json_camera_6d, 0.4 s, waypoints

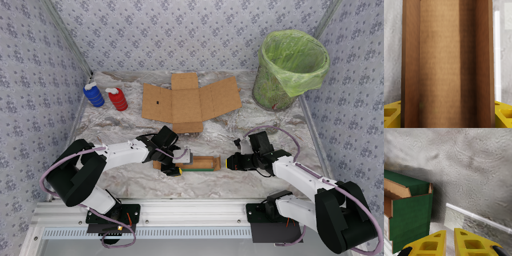R 156 149 856, -60 23 76, 80 19 57, 6. L -53 155 881, 49 42 77, 0 88 -48, 57. Camera 853, -1 -50 -87
{"right": {"position": [0.156, 0.149, 0.856], "rotation": [0.017, -0.955, 0.298, 0.796, 0.193, 0.573], "gripper": 0.006}, "left": {"position": [-0.053, 0.155, 0.881], "rotation": [0.874, -0.233, -0.426, 0.001, 0.878, -0.478], "gripper": 0.057}}

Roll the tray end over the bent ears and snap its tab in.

{"right": {"position": [0.154, 0.144, 0.853], "rotation": [0.002, -0.964, 0.264, 0.785, 0.165, 0.597], "gripper": 0.007}, "left": {"position": [-0.049, 0.161, 0.879], "rotation": [0.872, -0.246, -0.424, -0.006, 0.860, -0.511], "gripper": 0.046}}
